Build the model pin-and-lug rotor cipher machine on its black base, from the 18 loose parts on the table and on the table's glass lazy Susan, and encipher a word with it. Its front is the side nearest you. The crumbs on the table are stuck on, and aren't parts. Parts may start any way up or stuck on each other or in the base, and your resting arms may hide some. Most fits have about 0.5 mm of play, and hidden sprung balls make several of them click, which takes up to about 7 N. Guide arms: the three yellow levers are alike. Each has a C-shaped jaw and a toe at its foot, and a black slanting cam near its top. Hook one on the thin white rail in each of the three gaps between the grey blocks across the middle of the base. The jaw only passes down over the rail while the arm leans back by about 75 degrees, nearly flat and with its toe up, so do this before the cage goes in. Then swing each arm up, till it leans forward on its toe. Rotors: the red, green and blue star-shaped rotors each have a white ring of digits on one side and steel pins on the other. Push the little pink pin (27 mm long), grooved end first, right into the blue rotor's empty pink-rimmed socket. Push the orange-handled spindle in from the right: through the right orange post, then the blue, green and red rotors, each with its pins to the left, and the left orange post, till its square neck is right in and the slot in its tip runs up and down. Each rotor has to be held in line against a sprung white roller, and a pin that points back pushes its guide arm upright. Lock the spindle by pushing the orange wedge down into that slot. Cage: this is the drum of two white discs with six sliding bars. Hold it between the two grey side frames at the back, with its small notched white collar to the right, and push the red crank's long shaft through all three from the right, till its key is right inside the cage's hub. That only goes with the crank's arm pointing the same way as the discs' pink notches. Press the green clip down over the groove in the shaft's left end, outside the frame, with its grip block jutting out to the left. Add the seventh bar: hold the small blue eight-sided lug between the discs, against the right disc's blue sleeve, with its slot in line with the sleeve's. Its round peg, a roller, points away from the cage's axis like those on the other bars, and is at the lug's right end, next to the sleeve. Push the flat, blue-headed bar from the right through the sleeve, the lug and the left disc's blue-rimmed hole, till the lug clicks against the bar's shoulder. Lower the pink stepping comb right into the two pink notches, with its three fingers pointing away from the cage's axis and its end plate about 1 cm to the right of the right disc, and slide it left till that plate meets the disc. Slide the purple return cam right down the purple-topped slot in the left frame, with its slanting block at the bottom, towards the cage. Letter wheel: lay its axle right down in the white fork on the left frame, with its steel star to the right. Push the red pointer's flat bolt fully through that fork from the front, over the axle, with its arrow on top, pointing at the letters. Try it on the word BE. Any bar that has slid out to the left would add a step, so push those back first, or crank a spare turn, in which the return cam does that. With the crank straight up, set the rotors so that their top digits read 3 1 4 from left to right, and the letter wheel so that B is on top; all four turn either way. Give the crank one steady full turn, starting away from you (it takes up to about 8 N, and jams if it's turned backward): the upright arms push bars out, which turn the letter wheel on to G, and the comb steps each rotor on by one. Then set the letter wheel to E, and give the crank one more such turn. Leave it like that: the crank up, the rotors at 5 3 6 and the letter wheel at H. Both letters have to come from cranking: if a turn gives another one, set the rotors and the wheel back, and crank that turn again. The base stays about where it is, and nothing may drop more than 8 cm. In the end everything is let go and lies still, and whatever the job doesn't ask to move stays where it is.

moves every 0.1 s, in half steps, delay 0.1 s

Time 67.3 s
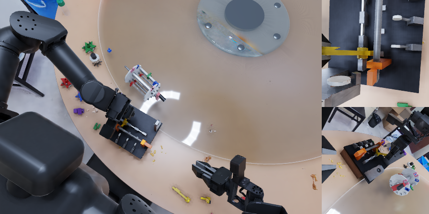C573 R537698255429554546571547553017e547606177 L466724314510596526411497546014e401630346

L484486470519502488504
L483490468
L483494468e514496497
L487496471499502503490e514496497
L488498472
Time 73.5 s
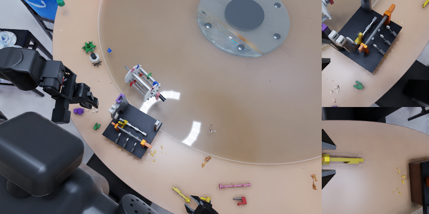C573 R536741218448576539561501579033e549624177 L433690312528595487404527489022e334629323

L446484539474474489500
L446486539474472489500
L446490539475472491500
L445494537473474491500
L446500535473474491500
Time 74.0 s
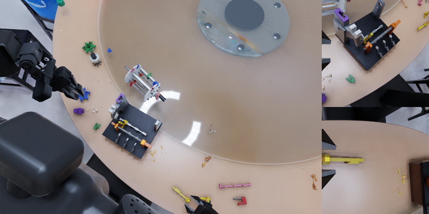C573 R536741218449577539561501579033e549624177 L420686321542587473413530462022e319631303

L448504534473474491500
L449506531473474491500
L449510531471474492500e490516463
L453514527471474492500e492516471
L460514527473474491500
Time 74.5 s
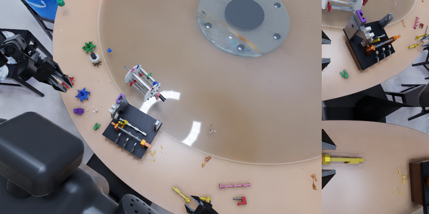C573 R536741218449577539561501579033e549624177 L407687329557573464428524434022e315633293

L461518525473474491500
L462522522471476492500
L468526517471476492500
L477526512476478492500
L485522506484484495500
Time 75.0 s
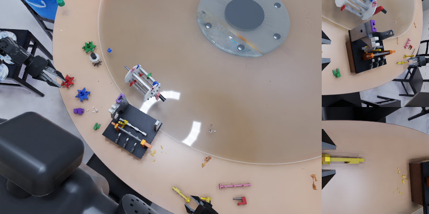C573 R536741218449577539561501579033e549624177 L400691334570561462444513418022e315634290

L488520504487490497500
L493518504489494497500
L495518503492494497500
L497516499495496498500
L497512499495496498500
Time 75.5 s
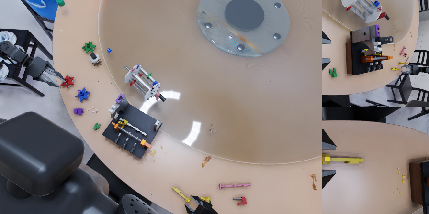C573 R536741218449577539561501579033e549624177 L398695335574556462450508414022e315635291

L498512501495496498500
L496512502495496498500
L496512500495496498500
L497508499
L499504498
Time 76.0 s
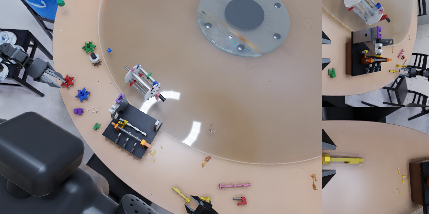C573 R536741218449577539561501579033e550625177 L397697336576553463453505412022e315635291

hold
hold
R490516507
R482528514
R475530517
R481522512502500499500
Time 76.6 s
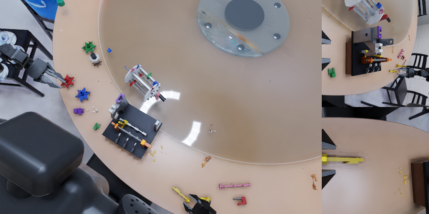C573 R534746220449577539561500579033e550627177 L397698335576553462453505412022e315635291

R485518510
R486516507
R488514506
R489510506
R491510505
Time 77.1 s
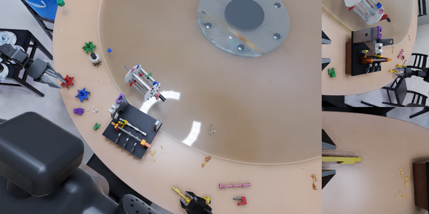C573 R532749222450577539561500579033e550630178 L397698335576553462453505412022e315635291

R491510505
R491510505
R493508504
R496506502
R498504501500498500467
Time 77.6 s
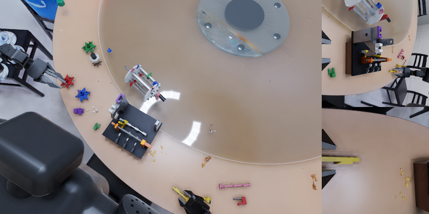C573 R530751223450577539561500579033e550631178 L397698335576553462453505412022e315635291

R498502501500498500467
R498500501500500500478
R498500501500500500492
R501500502500500500492
R501500502500500500492
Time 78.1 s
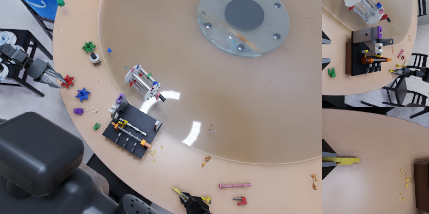C573 R530751223449577539561500579008e550630178 L397698335576553462453505412022e315635291

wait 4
R500492500
R500484500
R500460500
R500440500
R503458501
R500486500
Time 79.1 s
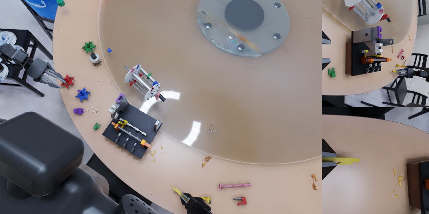C573 R530743223450577539561500579008e550624177 L397698335576553462453505412022e315635291

hold
hold
hold
R491466527503508501492
R484434556508516503492
R481420577510518502492
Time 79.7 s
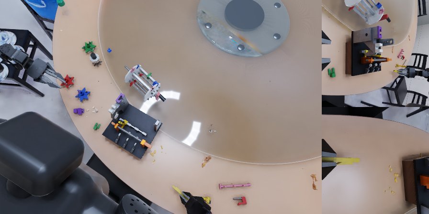C573 R529736228451576544565499576008e549619176 L397698335576553462453505412022e315635291

R478424579508516503492
R475424583508514503492
R476428584507514501492
R475430587509512500492
R474430588510512502492
